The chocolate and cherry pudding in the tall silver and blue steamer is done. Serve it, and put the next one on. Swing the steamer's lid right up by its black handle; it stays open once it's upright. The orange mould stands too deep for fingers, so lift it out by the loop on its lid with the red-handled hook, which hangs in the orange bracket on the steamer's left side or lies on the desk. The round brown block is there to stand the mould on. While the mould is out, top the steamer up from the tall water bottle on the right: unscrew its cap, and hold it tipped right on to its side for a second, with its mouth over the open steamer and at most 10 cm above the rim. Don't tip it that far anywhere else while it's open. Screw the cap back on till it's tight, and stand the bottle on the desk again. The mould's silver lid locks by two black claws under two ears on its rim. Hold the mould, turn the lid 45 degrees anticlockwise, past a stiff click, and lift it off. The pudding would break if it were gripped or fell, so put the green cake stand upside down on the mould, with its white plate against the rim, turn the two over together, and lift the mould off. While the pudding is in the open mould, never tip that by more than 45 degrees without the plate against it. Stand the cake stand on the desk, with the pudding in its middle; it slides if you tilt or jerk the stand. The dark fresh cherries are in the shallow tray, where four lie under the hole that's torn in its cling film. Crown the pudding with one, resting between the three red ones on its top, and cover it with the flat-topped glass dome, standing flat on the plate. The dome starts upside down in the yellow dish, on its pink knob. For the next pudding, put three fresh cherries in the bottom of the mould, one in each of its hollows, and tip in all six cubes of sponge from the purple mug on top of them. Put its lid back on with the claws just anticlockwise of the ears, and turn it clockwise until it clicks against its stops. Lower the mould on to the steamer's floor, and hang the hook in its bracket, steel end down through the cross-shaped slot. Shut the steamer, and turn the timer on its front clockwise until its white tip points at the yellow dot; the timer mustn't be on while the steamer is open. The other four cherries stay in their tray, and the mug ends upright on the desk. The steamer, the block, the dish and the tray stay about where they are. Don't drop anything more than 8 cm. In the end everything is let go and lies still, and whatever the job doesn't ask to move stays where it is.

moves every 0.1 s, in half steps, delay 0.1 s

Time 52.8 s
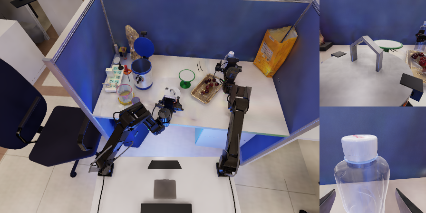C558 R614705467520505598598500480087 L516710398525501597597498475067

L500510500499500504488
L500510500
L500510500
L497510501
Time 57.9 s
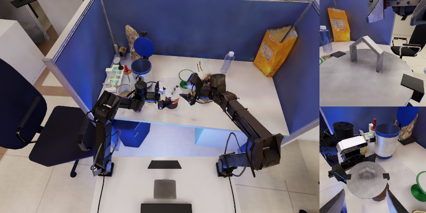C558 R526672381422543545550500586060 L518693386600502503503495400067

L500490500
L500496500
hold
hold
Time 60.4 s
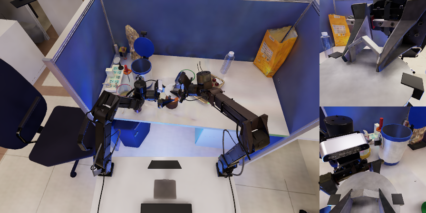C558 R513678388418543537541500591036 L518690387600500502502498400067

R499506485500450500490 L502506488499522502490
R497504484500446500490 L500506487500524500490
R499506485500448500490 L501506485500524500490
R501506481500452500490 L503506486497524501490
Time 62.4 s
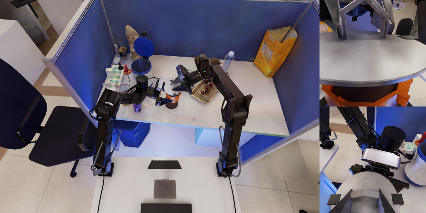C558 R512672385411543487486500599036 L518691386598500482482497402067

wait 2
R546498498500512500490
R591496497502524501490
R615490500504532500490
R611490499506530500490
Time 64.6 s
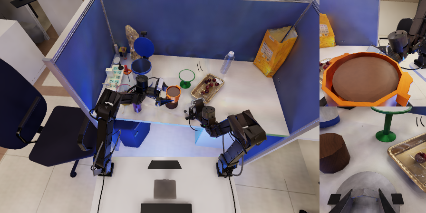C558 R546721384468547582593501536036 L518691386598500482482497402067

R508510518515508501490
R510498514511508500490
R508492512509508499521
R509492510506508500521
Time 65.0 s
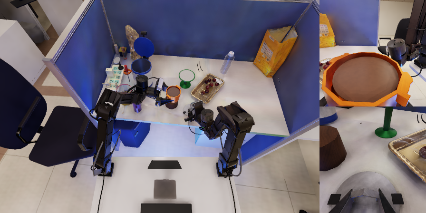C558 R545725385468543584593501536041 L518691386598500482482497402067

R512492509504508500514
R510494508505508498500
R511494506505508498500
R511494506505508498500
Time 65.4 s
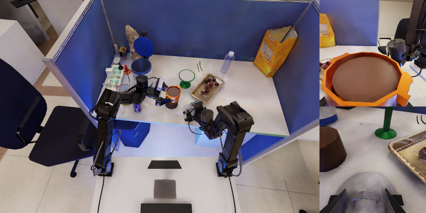C558 R545725385468542585594500535055 L518691386598500482482497402067

R507496505503506499500
R504498501
hold
hold
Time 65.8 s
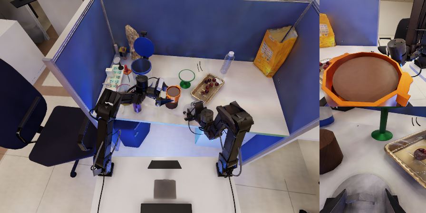C558 R546724386471541586595499532055 L518691386598500482482497402067

hold
hold
R508464479 L500502500500490504490
R516430457 L499502502502480507490
R512448502506494502500 L501498503502484505490
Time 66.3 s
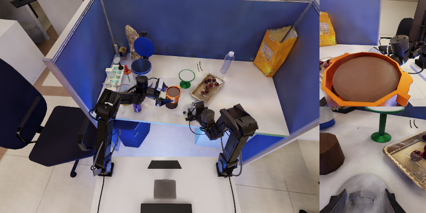C558 R547719383471540587595499532055 L518692386599502485485496401067

R508492552507488503500 L501494503504492501490
R503500601516480508494
R496480631529474513494
R497474640534472513493 L500494500
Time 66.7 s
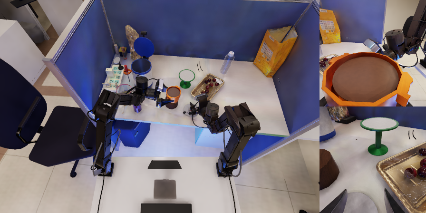C558 R550716396464533587593502538052 L518692386599503490490496401067

R496476637532472512495 L500496500
R495482605524478509495
R496488573517482506500
R496492535509488503500
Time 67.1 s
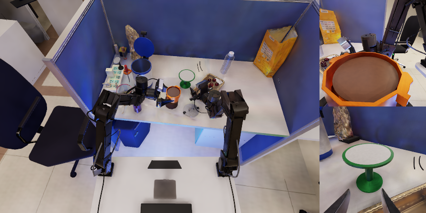C558 R550712423449513585586500551044 L518692386599503490490497401067

R498498510503494503500
R498498499
hold
hold
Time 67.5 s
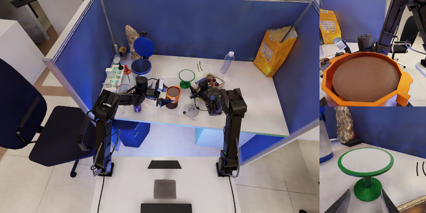C558 R550712424447511584585500553044 L518692386599503490491497401067

hold
R483508523
R468516546
R458520555
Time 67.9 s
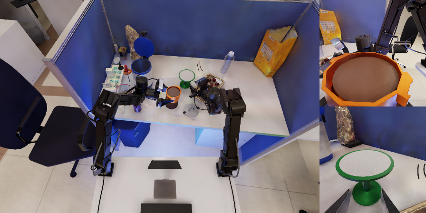C558 R548712427446510584584500554044 L518692386599503490491497400067

R461520558
R473514545
R482512532
R492508516498502499464
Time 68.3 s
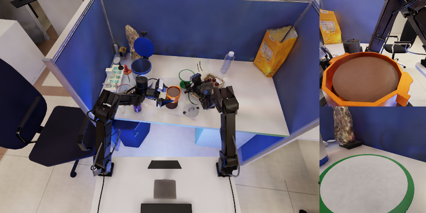C558 R541715436446510583584500555044 L518692386599503490491497400067

R500508506498502499464
R502506501498502499479
R500504500498502499488
R500504500498502499488
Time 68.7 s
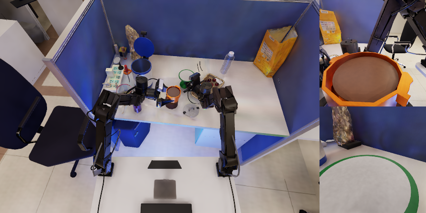C558 R540715438446510584584500554021 L518692386599503490491497400067

R502504501498502499488
R502504501
hold
R502504501
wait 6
R500478500
R498452499
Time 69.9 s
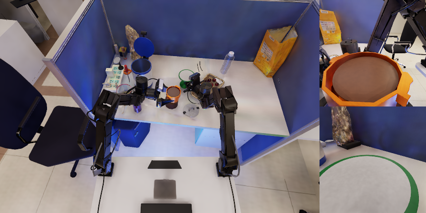C558 R540715438447512584585501553021 L518692386599503490491497400067

R499412497
R496374499510496502490
R499356491524492494490
R505364481531488486490
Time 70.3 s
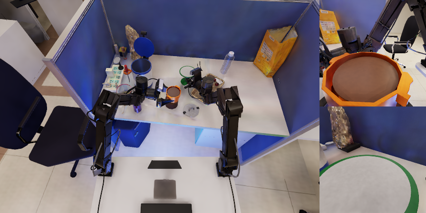C558 R541703437448515584585501552021 L518692386599503490491497400067

R515392459549482467490
R522412442563476451490
R525422433575472442490
R523414432580470440490
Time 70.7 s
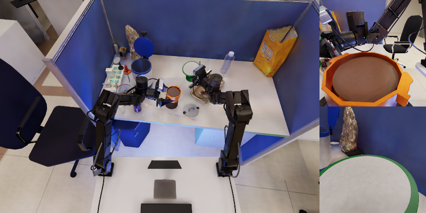C558 R546690429442509581577471557021 L518692386599503490491497400067

R522412429582468441490
R523416427582468441490
R522424425582470441490
R519428426582470439490
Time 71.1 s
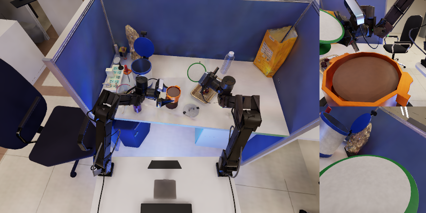C558 R552679417430500571548426547021 L518692386599503490491497400067

R509436429584472441490
R499446434584476446490
R484458439586478451490
R477460442592478453490
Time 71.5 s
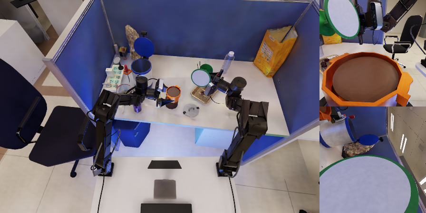C558 R554671405419496558513401511021 L518692386599503490491497400067

R466464447594480458490
R459468450596482461490
R447478455598484466490
R441486459597484470490
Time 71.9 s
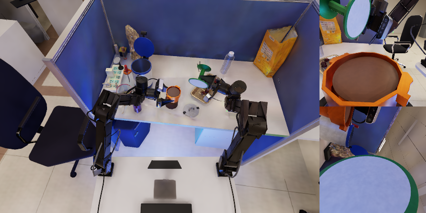C558 R548667397411489545490409459021 L518692386599503490491497400067

R440488461598484472490
R440486461598484472490
R440486461599486475490
R441488463599486475490
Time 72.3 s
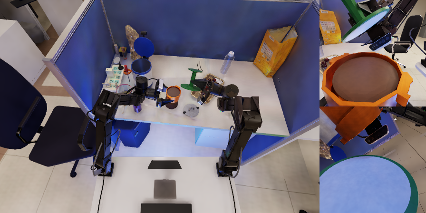C558 R536666391405485527485446417021 L518692386599503490491497400067

R436494470589488478490
R431498474577488482490
R430504487549492488490
R433504496530498494490
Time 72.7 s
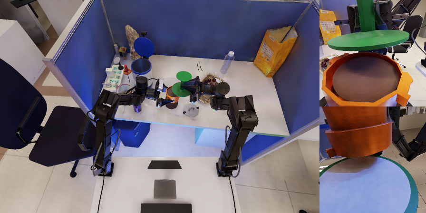C558 R523668386401489512489490401021 L518692386599503490491497400067

R451502505517502500490
R466496506515504501490
R485492505514504503490
R495490502510502502490
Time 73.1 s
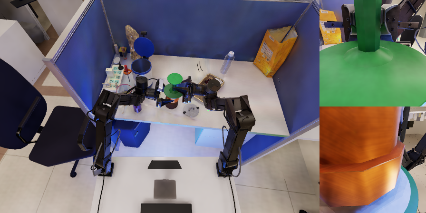C558 R514670386401490511490496401021 L518692386599503490491497400067

R498486499510500502490
R500486500510500502490
R500484500512500502490
R501484498512500502490
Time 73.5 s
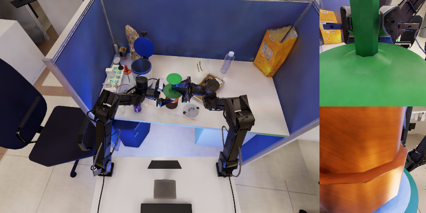C558 R514671386401490511489496401021 L518692386599503490491497400067

R501488498510500502490
R500494500
hold
hold
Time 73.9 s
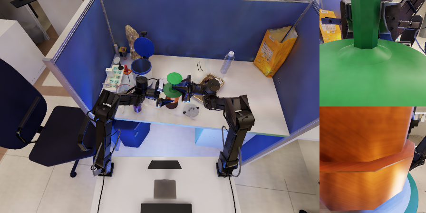C558 R514669386401489511489500401021 L518692386599503490491497400067

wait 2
R502510501496500499490
R505520504
R504524501
R503522499
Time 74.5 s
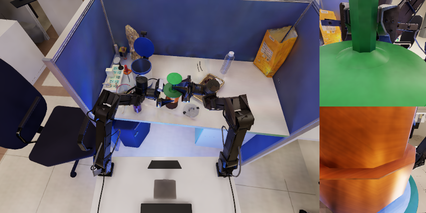C558 R514671387401489511489500401021 L518692386599503490491497400067

R501516496
R501516498
R501512498
R501508496
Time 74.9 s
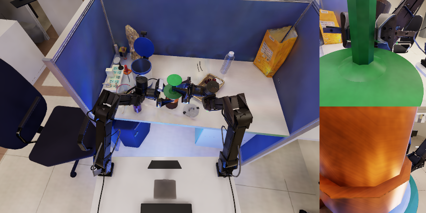C558 R514673387401489511489500401021 L518692386599503491491497400067

R502506501481498499490 L500498494485500501490
R502508505465498502490 L500496489469500503490
R503508510450498503490 L499494485456500505490
R501506513443498504490 L497492484447500504490
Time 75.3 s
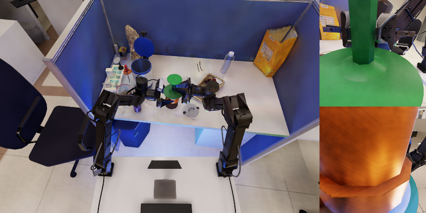C558 R514673387401489512489489401021 L518692384599504490491485402067

R503512516434498505490 L498490482438500505490
R503512516429498508490 L498486482434500505490
R503516516421498507490 L498482482427502507490
R503518516416498507490 L498480482421502507490
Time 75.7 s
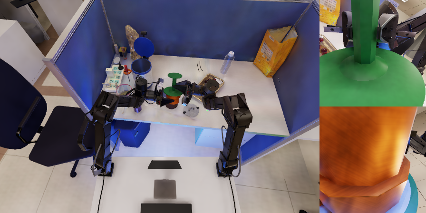C558 R514674391402490516490452413021 L518691381599503489493448415067

R501524513409498509490 L498476482414500508490
R501524509407496510490 L497472484412500508490
R500526506402496511490 L498468489409500509490
R499528504400496510490 L498468493405500509490
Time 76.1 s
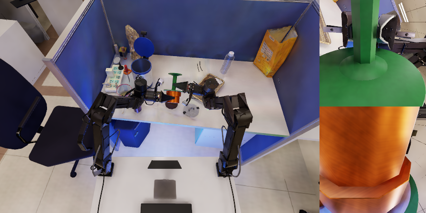C558 R515678394402494521494413451021 L517687377599502487496411455067

R499530497398494509490 L498468499402498511490
R498528493398494511490 L499468504401498512490
R498524489398496511490 L498470510401498512490
R499522487400496512490 L501472513400498512490
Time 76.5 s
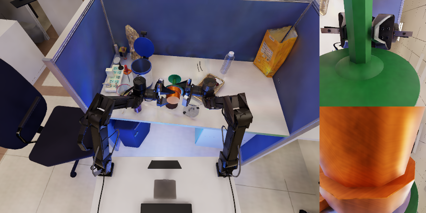C558 R515684395403502523501401512021 L517681375599500486502401514067

R498520482401496512490 L500474517402498511490
R498520478404496511490 L501474522405498509490
R497516473409494511490 L502478524411498510490
R496512471412492512490 L501482526416498509490
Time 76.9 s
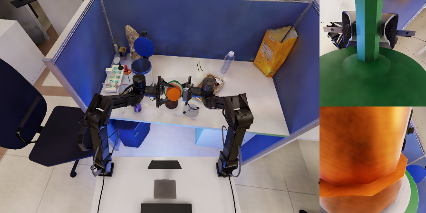C558 R515688394403508522509425565021 L517675377599499487508427567067

R495508468417492512490 L501490526419498511490
R495504466421492511490 L502498529421498511490
R495500466430492510490 L502504529426498509490
R495498468436492510490 L503508527433498509490
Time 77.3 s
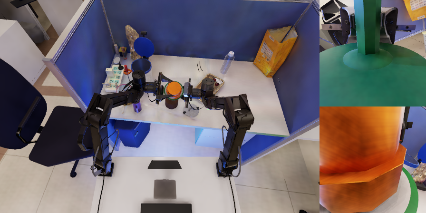C558 R515690391402511517513466593021 L518671381599497488510465593067

R496496471445492510490 L502510524442498508490
R495494473450492507490 L502508522449498506490
R496492477470492506490 L501508515466498505490
R496492482486492503490 L500504511483498504490
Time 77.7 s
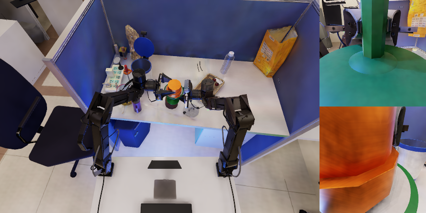C558 R515691389402511514514497599021 L518671384599497489511497599067

R497490484497492503490 L501500509493498502490
R497492484497492503490 L499498508495498502490
R497490484499492504490 L500496506
R497490484499492504490 L500496506
